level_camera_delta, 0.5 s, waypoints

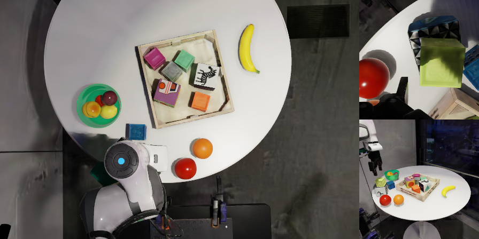R -116 1014 -31, 0 100 -1, -73 0 68, 87. Camera 1200, 0 100 8, 100 0 0

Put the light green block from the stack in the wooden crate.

R504560495501504499501
